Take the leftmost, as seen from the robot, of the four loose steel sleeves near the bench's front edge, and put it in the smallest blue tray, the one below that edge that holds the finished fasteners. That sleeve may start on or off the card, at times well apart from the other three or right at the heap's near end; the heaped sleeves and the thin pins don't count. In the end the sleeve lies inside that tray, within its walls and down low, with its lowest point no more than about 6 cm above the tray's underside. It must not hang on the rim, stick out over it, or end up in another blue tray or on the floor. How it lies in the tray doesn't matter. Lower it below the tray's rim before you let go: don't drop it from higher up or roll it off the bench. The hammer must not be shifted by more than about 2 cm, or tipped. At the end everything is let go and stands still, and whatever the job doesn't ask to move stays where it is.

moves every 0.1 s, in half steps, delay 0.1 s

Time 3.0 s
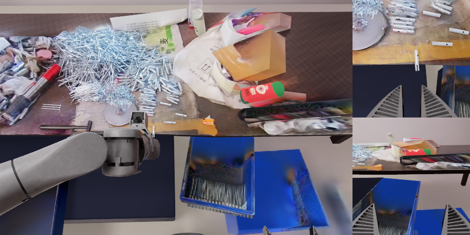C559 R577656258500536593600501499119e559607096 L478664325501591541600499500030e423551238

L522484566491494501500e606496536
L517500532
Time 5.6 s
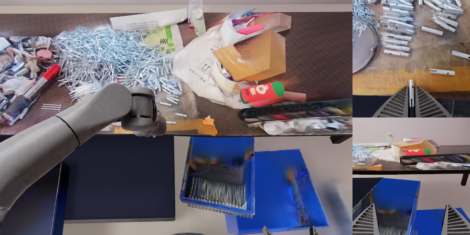C559 R577656258500536593600501499119e559607096 L482668339500594535600499502008e444553246

L496500500501500502495
L498500501501500502495
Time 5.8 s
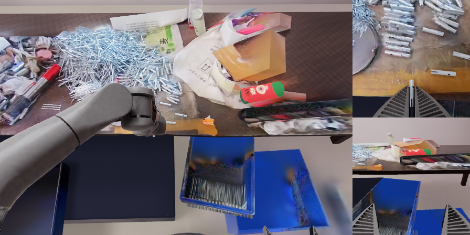C559 R577656258500536593600501499119e559607096 L482668339500594535600499502007e444553246

L498500501500500500495
hold
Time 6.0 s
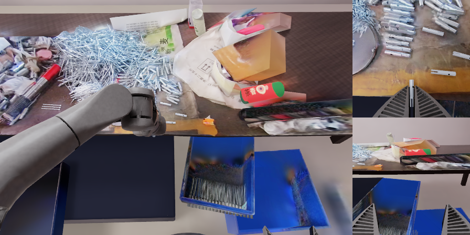C559 R577656258500536593600501499119e559607096 L482668339500594535600499502007e444553246

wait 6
L505484497
L513468494
L542452484502504499495
